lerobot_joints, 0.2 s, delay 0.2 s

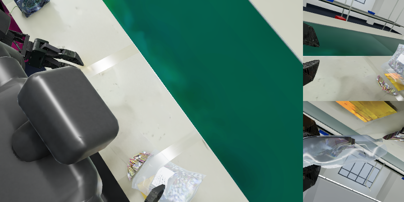R joints 31 -26 42 -73 85 45 -55, 191 -183 124, 94 34 -3, -14 47 87, 46. L joints 72 57 17 -100 -45 -36 27, 170 314 193, 65 -61 -45, -59 -4 -81, 28. Camera 116 -202 1365, 15 23 -96, 83 -56 0
{"right_j1.pos": 31.3, "right_j2.pos": -26.2, "right_j3.pos": 42.5, "right_j4.pos": -73.4, "right_j5.pos": 85.2, "right_j6.pos": 44.9, "right_j7.pos": -54.6, "right_grip.pos": 48, "left_j1.pos": 72.1, "left_j2.pos": 56.9, "left_j3.pos": 17.0, "left_j4.pos": -100.1, "left_j5.pos": -45.3, "left_j6.pos": -35.7, "left_j7.pos": 26.5, "left_grip.pos": 29}

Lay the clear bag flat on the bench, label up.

{"right_j1.pos": 25.3, "right_j2.pos": -37.4, "right_j3.pos": 47.9, "right_j4.pos": -86.6, "right_j5.pos": 83.9, "right_j6.pos": 23.7, "right_j7.pos": -43.1, "right_grip.pos": 2, "left_j1.pos": 72.1, "left_j2.pos": 56.9, "left_j3.pos": 17.0, "left_j4.pos": -100.1, "left_j5.pos": -45.3, "left_j6.pos": -35.7, "left_j7.pos": 26.5, "left_grip.pos": 29}
